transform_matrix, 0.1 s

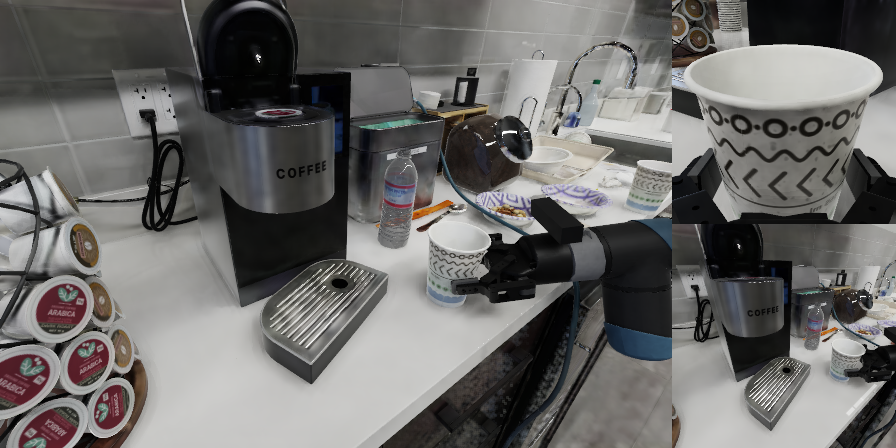R 571 247 52, 62 75 -23, 77 -64 -1, 76. Camera 333 630 357, 72 -50 -48, -56 -83 1
matrix: 0.151 0.771 0.618 0.571 0.173 -0.636 0.752 0.247 0.973 -0.006 -0.230 0.052; gripper: 0.076

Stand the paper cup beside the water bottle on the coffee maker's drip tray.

matrix: 0.151 0.771 0.618 0.571 0.176 -0.637 0.751 0.248 0.973 -0.004 -0.232 0.052
